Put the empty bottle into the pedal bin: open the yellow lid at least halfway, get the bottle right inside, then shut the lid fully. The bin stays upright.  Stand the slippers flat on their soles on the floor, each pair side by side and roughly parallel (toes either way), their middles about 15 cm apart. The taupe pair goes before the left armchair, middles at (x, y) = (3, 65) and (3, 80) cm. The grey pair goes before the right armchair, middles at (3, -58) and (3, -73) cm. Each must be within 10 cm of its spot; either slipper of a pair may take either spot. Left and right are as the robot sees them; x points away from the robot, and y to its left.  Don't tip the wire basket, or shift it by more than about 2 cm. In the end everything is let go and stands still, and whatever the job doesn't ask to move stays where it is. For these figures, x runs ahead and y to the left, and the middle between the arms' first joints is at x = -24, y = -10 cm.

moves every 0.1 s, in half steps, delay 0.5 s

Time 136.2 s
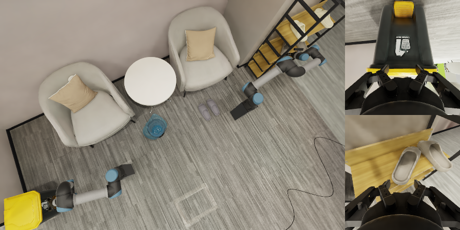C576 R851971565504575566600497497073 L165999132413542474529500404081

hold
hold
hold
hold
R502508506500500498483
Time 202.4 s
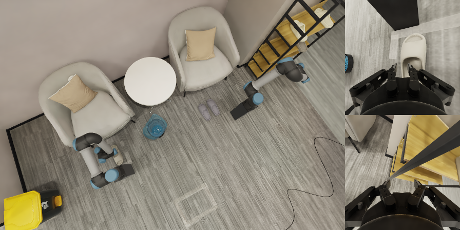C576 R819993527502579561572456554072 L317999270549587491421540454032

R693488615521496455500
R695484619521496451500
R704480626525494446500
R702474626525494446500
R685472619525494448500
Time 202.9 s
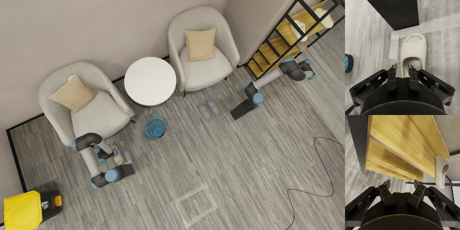C576 R852993543518570569558436550072 L317999270549587491421540454032

R661470607523496453500
R632472592520496459500
R601476574516496465500
R571480556513498475500
R542486538507498484500
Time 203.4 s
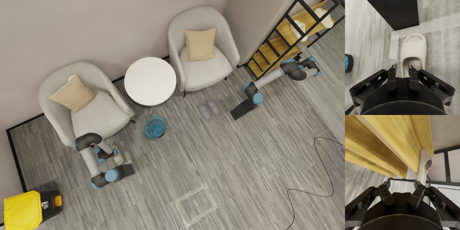C576 R882991561533555577538418543072 L317999270549587491421540454032

R524492525505498490500
R511494515502500494500
R505496510
R500496508
R500498506
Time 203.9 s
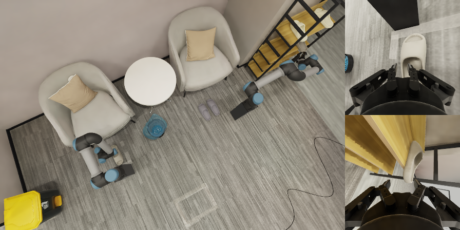C576 R901988573541540582520409535072 L317999270549587491421540454032

R498498506
R498498504
hold
hold
hold
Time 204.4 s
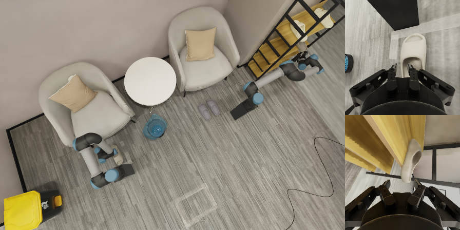C576 R903987575542538582518408534072 L317999270549587491421540454032

hold
hold
R506504508512498495500
R513508517523498491500
R513506519523498489500
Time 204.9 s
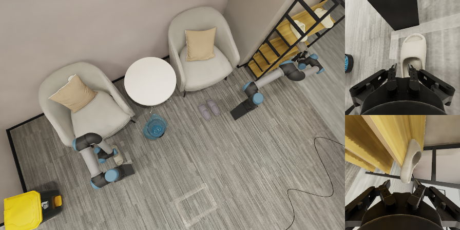C576 R903987575542538582517407534072 L317999270549587491421540454032

R517508523531498486500
R520510527535498484500
R517508523531498486500
R520510525533498484500
R520514527535496482500
R515514523529498484500
R516514527525498488500
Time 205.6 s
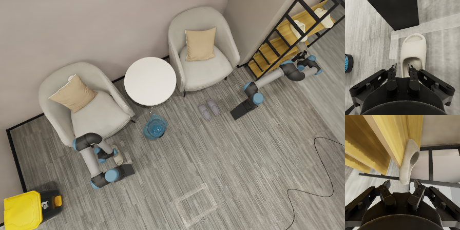C576 R905988578543527586512404525072 L317999270549587491421540454032

R516512531519498491500
R514512531514498495500
R514510535508498498500
R516508535
R514506531
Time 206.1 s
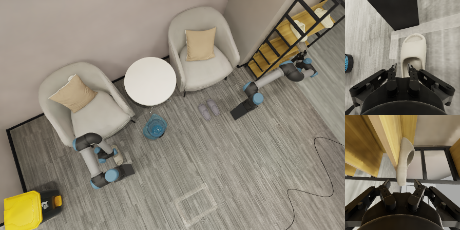C576 R908989582544508590503400507072 L317999270549587491421540454032

R514506531
R514504531
R514504531
R512504525
R509504517500500500460
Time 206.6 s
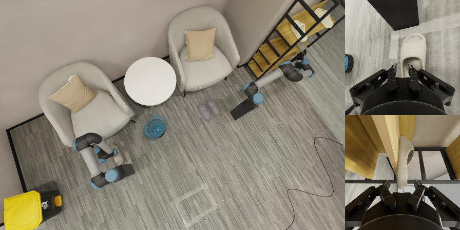C576 R910990587543501590500400501072 L317999270549587491421540454032

R505504510500500500460
R502504506500500500460
R500504502
R500504502500500500460
R500504500500500500460
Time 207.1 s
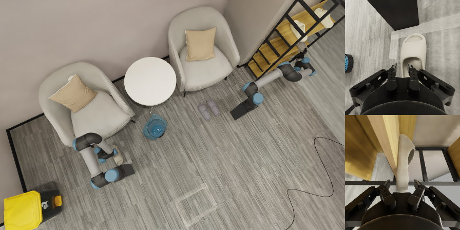C576 R912990591543500590500400500072 L317999270549587491421540454032

R500502500500500500464
R500502500500500500468
R500500500500500500471
R500500500500500500477
R500498500500500500479
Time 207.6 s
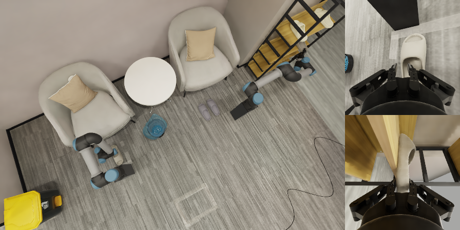C576 R913990592543500590500400500034 L317999270549587491421540454032

R500498500500500500479
R500498500500500500479
hold
hold
hold
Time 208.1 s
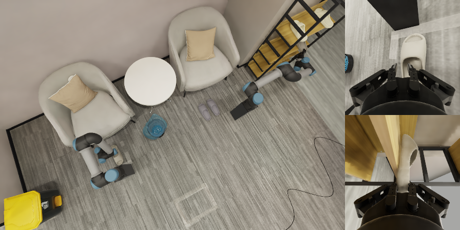C576 R913991592543500590500400500021 L317999270549587491421540454032

hold
R502488494
R503476488
R503470484
R505460480
R505454478
R507454478
R505462482
R505472486
R503480490
R504486492
R504488494
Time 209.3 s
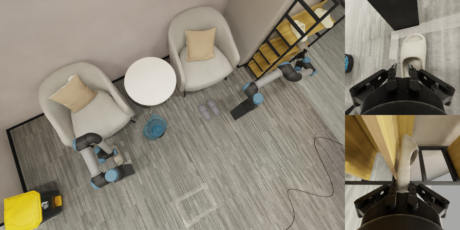C576 R913988590543501590500400500020 L317999270549587491421540454032

R502488496
R502490496
R502492498
R502496498
hold
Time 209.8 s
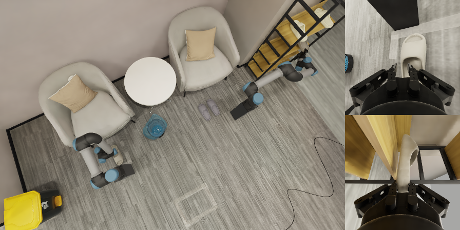C576 R913985589543501590501400501020 L317999270549587491421540454032

hold
hold
hold
R500500496500502502490
R503494482498504506490
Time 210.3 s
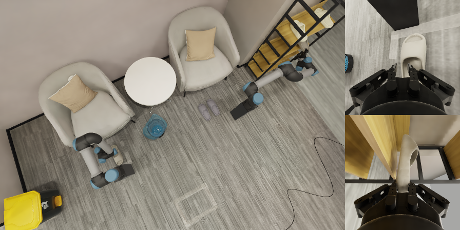C576 R913984588543500590500400500020 L317999270549587491421540454032

R507484455495506514490
R511472423491510523490
R511460387488516533490
R505448351487520543490
R493438318483526551490
R471430287481530559490
R446424261480534567490
R449440311485526555490
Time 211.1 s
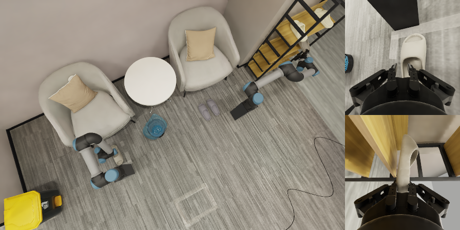C576 R914982583545504589505400502020 L317999270549587491421540454032

R422438296485528559490
R389434282486532565490
R403448325487526553490
R368442306488530561490
R331438292486534567490
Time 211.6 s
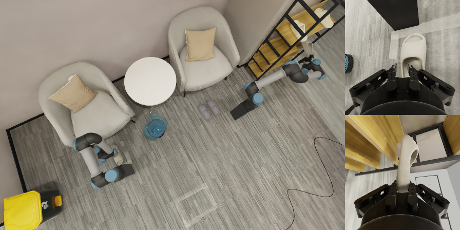C576 R913972556552525582532406508020 L317999270549587491421540454032

R358452332489528555490
R317446319490532563490
R281444315490534571490
R317456353493528556490
R279454349492532565490
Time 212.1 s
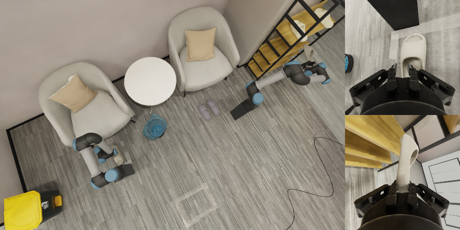C576 R899963526553546571560420508020 L317999270549587491421540454032

R249454353494534568490
R295464386495528556490
R263464388496530562490
R243464397496532564490
R293472422497526552490
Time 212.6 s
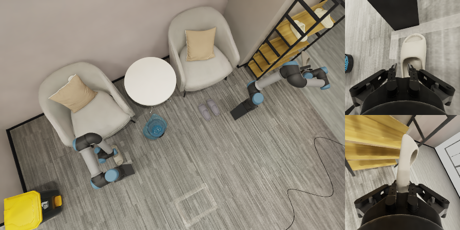C576 R871955499545566560583444499020 L317999270549587491421540454032

R273472429497528556490
R266474440499528558490
R254476449500528560490
R255478459502528560490
R272480472501526556490
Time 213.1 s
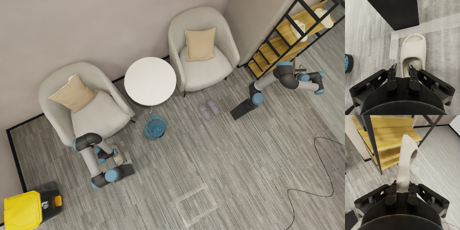C576 R837948480531580552595472486020 L317999270549587491421540454032

R303484482501524550490
R341488491502518540490
R385492495502514530490
R428496498501508520490
R458498499501506512490
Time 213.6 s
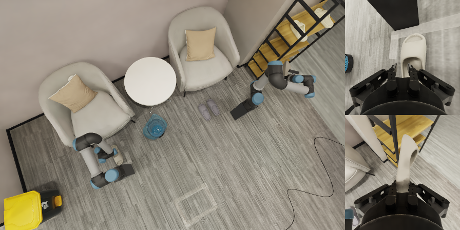C576 R802944471513587548596501472020 L317999270549587491421540454032

R478500499500502508490
R488500501
R494500500
hold
hold
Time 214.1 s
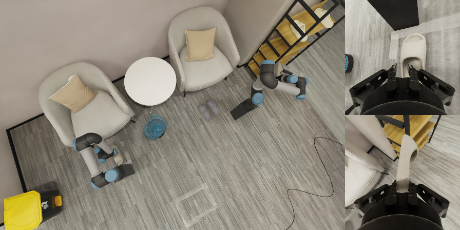C576 R780942469501587548591519464020 L317999270549587491421540454032

R496502504
R491500515502494498490
R482500531504488496490
R467498554508478492490
R450494575513470487490
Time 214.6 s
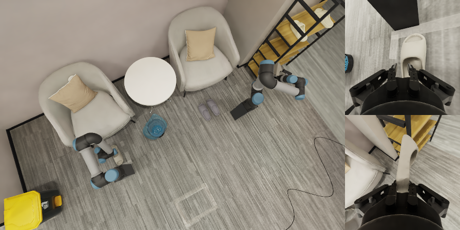C576 R778942469500587549591521463020 L317999270549587491421540454032

R430492596517460485490
R407488614523452483490
R381484625527442482490
R352478633531434482490
R322474633535428482490
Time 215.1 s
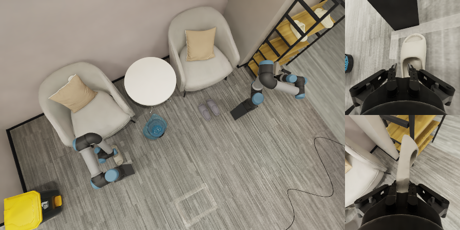C576 R775942473498587550592521467020 L317999270549587491421540454032

R291468625539422484490
R262462610541416488490
R308468580534434492490
R289464561536432494490
R270460540538428498490
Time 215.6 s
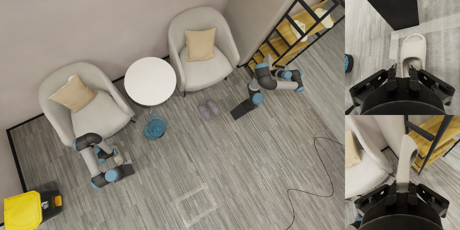C576 R761940490491581558599515495020 L317999270549587491421540454032

R237454520542420501490
R286462509534434502490
R269458484534430504490
R259456458535426508490
R239450427537418512490
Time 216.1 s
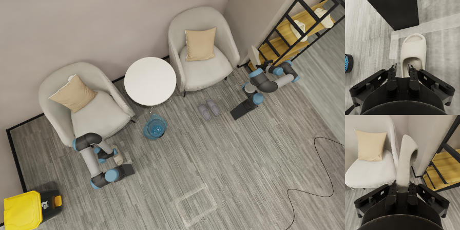C576 R729936505471570565594507534020 L317999270549587491421540454032

R292458434529434510490
R292456412529432512490
R297456390529432514490
R296452368529428516490
R301452350527426518490
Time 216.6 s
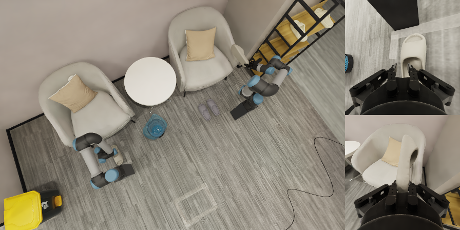C576 R694930505445558561574500567020 L317999270549587491421540454032

R320454340525430519490
R346456345521436519490
R375462357519444517490
R405468381515454515490
R435476412511466511490
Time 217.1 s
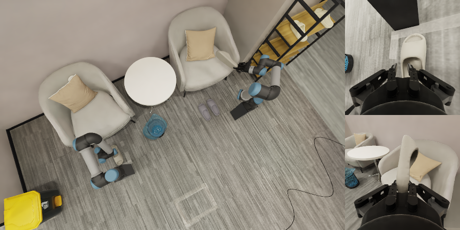C576 R661924491422545543545493589020 L317999270549587491421540454032

R458484442508478508490
R476488467506488504490
R487492485504494502490
R494494492
R498496498
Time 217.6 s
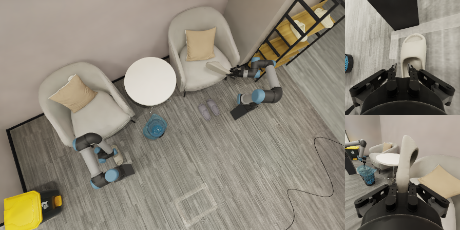C576 R639918469408535520516486598020 L317999270549587491421540454032

R498496500
hold
hold
hold
hold
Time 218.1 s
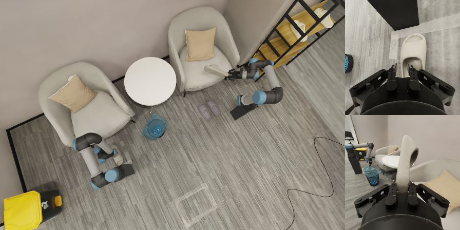C576 R635917464406532514510485598020 L317999270549587491421540454032

R498500502502498500490
R488504507508492498490
R471508516516484495490
R447514525528476492490
R418522537540466492490
R382532543552456491490
R340544546562448492490
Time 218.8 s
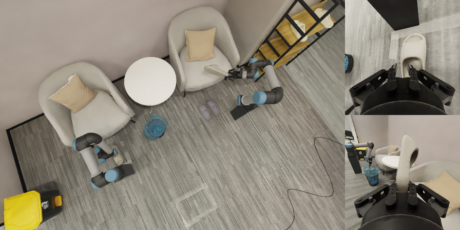C576 R634917464406532514509483598020 L317999270549587491421540454032

R292558538572440496490
R243574519578436501490
R286564509562450502490
R250576481565448508490
R216590443569446516490
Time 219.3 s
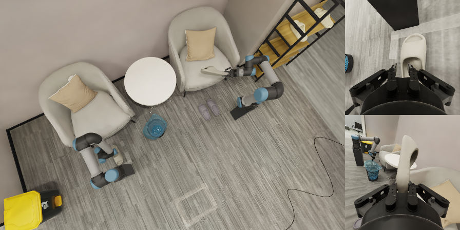C576 R625918468406533506495467594020 L317999270549587491421540454032

R268574444553456515490
R228590400559452521490
R299570414543464515490
R257588364549458523490
R317570389535468518490
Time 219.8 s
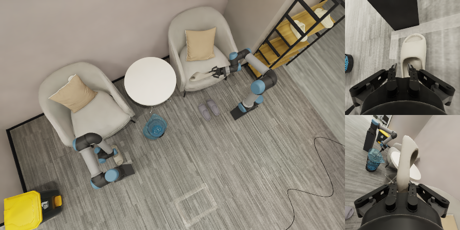C576 R593927471406534490470436571020 L317999270549587491421540454032

R276590333542462528490
R330572364531472520490
R296592304538466530490
R348572343527474522490
R325590282532468530490
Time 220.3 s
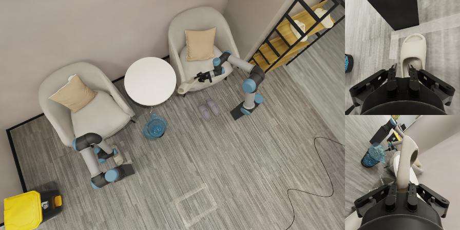C576 R556938458407529477463417541020 L317999270549587491421540454032

R369572327523476523490
R356588272528470530490
R395570324521478523490
R389582278522474529490
R397588252522474531490
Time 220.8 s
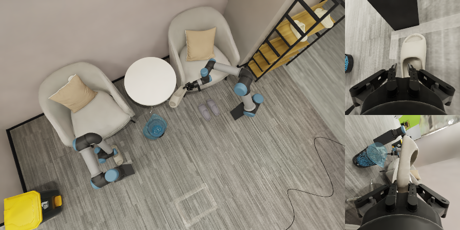C576 R527949434409522466470406519020 L317999270549587491421540454032

R420572296518480525490
R431572290516480525490
R449566311513482521490
R463554346509486517490
R476542393507490512490
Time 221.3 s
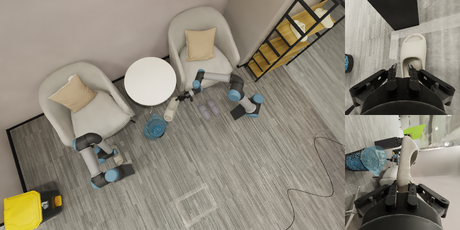C576 R507959404412514456483402502020 L317999270549587491421540454032

R486530437504494508490
R492520468
R495516486
R498512496
R498512500
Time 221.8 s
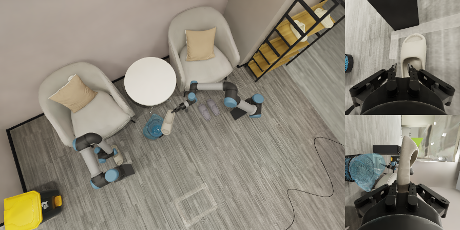C576 R497968373415507447496400493020 L317999270549587491421540454032

R500510502
R500508502
R500504502
hold
hold
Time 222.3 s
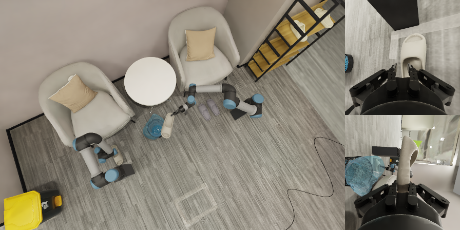C576 R496970367416505445499400492020 L317999270549587491421540454032

hold
hold
L504488506
L519456523500500498500
L543406544498502494500
